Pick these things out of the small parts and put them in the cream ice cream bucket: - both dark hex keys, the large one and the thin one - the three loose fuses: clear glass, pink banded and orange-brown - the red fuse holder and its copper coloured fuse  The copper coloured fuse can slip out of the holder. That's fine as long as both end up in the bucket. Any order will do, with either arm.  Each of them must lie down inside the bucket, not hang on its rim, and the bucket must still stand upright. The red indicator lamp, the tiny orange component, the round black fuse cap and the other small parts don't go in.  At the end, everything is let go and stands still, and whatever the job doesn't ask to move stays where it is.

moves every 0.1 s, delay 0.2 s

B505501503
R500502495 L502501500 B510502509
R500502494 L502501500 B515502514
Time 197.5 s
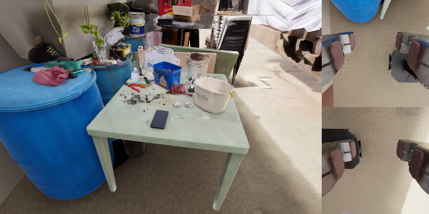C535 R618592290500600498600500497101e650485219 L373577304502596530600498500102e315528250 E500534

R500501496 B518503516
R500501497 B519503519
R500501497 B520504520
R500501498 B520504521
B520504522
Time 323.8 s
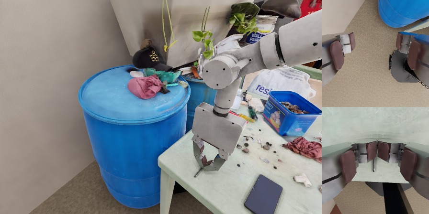C534 R546640350499600501572501431013e593489295 L372575306502596529600498499102e314526253 E500534

hold
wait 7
R497503497
R494504494
R496502496
R496501496
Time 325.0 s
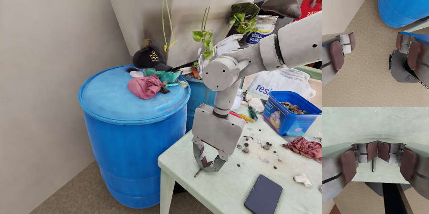C534 R546641349499600501573501431013e593489295 L372575306502596529600498499102e314526253 E500534

R494500494
R495500495
R495500495500501500500
R494500493
R495500495
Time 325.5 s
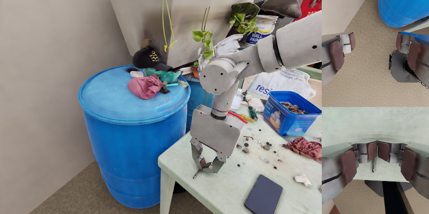C534 R544641348500600502573501431012e591488294 L372575306502596529600498499102e314526253 E500534

R495500495500501499500
R494500493
R496500495
R496500496e502500501
R495500495500501500500e502500501
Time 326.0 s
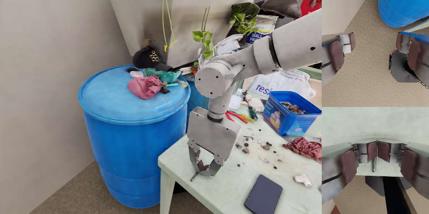C534 R541641345501600502572501430013e588487293 L372575306502596529600498499102e314526253 E500534

R495500494
R496501495
R496501496
R496500496500501500500
R496500496
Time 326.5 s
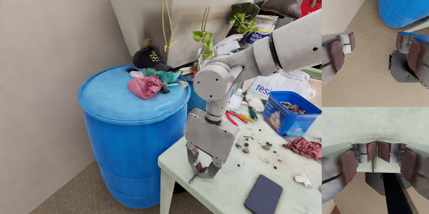C534 R539641343501600502571501430013e588487292 L372575306502596529600498499102e314526253 E500534

R497501496
R497500497
R497500497
R498501497499501500500
R498500497e504501503
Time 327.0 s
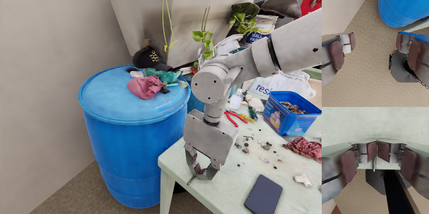C534 R538641341501600502571501429013e587487292 L372575306502596529600498499102e314526253 E500534

R498500498
R498501498
R499501498
R498500498
R498500498
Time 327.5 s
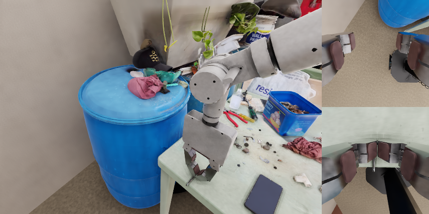C534 R536641340501600501570501429013e587487292 L372575306502596529600498499102e314526253 E500534

R498501497
R498500498
R498500498
R499501497500501500500
R499500498e504500501
